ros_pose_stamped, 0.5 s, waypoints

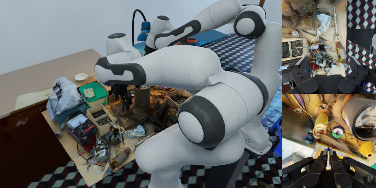R 622 -43 255, 27 18 -95, -50 86 2, 4. L 327 298 304, 1 -1 -100, -100 0 -1, 85. Camera -318 644 931, 64 -45 -62, -57 -82 0
right_pose: {position: {x: 0.6223, y: -0.0432, z: 0.2549}, orientation: {x: -0.256, y: 0.953, z: 0.052, w: 0.153}}
right_gripper: {position: 0.0041}
left_pose: {position: {x: 0.3271, y: 0.2982, z: 0.3041}, orientation: {x: 0.707, y: -0.707, z: 0.004, w: 0.001}}
left_gripper: {position: 0.0849}

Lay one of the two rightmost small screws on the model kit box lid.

right_pose: {position: {x: 0.6920, y: 0.0687, z: 0.1919}, orientation: {x: -0.291, y: 0.946, z: 0.043, w: 0.136}}
right_gripper: {position: 0.0000}
